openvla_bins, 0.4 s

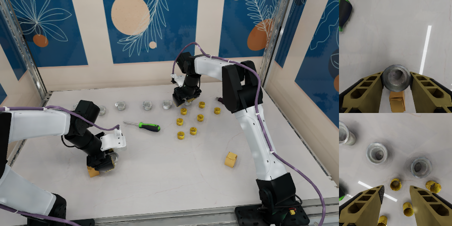R 63 -47 1027, -17 55 82, 84 -36 41, 49. L -202 159 784, 37 56 74, 24 71 -66, 47. Camera 676, 0 -77 -64

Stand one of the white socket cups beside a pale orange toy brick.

129 139 133 122 128 125 133 128 140 133 116 127 129 118
